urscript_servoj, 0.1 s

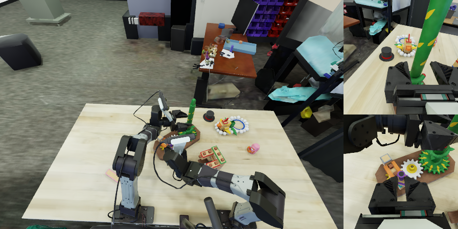R joints 62 91 55 -4 39 27, 314 74 127, 84 23 -50, 26 -96 0, 16. L joints -12 113 70 27 62 10, 459 -16 189, 27 -95 -13, -96 -28 7, 56. Camera -58 76 865, 63 1 -78, 4 -100 2
servoj([1.0736, 1.5931, 0.9619, -0.0632, 0.6765, 0.4779]) # right
rq_move(212) # right
servoj([-0.2086, 1.9673, 1.2293, 0.4626, 1.0757, 0.1736]) # left
rq_move(102) # left

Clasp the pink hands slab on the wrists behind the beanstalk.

rq_move(223) # right
servoj([-0.0972, 1.8114, 1.1989, 0.2611, 1.1418, 0.0624]) # left
rq_move(100) # left
